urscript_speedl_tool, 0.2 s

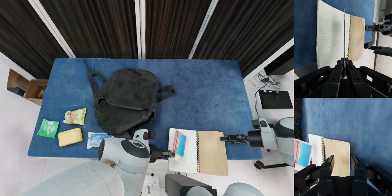R 400 809 96, -76 64 6, 64 76 -4, 35. L 114 742 22, 79 61 -3, 61 -79 -1, 3. Camera 840, 1 93 37, 100 -1 0

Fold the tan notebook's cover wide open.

speedl(in_tool([0.000, 0.000, 0.000, 0.00, 0.00, 0.00]), a=5) # right
rq_move(150) # right
speedl(in_tool([-0.006, -0.007, 0.011, 0.00, 0.00, 0.00]), a=5) # left
rq_move(255) # left
